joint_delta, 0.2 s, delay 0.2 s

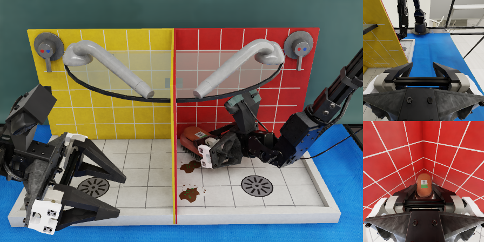R joints -19 25 41 34 -52 -13, 243 -49 61, 70 65 -29, 68 -73 0, 44. L joints -15 -15 62 -31 -30 22, -44 95 166, 1 -94 -35, -100 -1 -1, 62. Camera -407 -1 508, 85 1 -52, 0 -100 0

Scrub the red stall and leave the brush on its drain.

R508469597570430518456 L500500500500500500501
